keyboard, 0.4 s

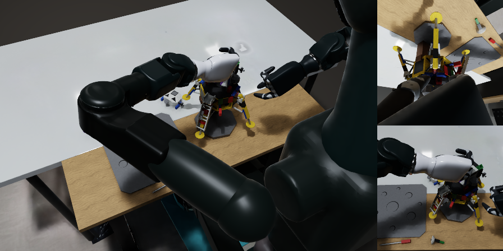R 209 664 672, -61 75 23, -39 -4 -92, 30, tips -30 56 214, -22 102 208, -28 67 143, -46 80 131, -69 89 130. L 108 621 743, 28 52 80, 95 -3 -31, 41, tips 6 62 219, 0 122 214, 16 73 153, 34 84 140, 58 94 142. Camera 901, 0 78 63, 100 0 0

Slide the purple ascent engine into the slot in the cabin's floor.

R> z7 L> a1 r5 s12 z7 thumb 0 -1 0
